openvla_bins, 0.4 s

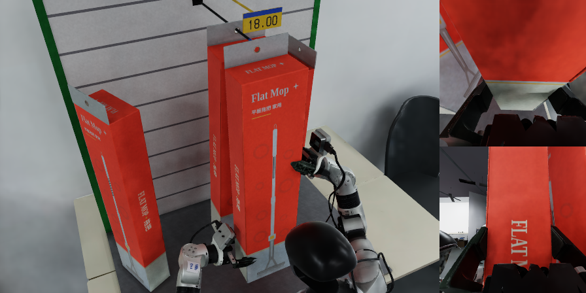R 156 19 941, -76 -25 -60, -42 -52 75, 75. L 78 287 1089, 90 -2 44, 39 52 -76, 74. Camera 1104, -3 -79 -61

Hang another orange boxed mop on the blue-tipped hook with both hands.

127 127 129 128 128 128 185 128 128 128 127 128 128 183
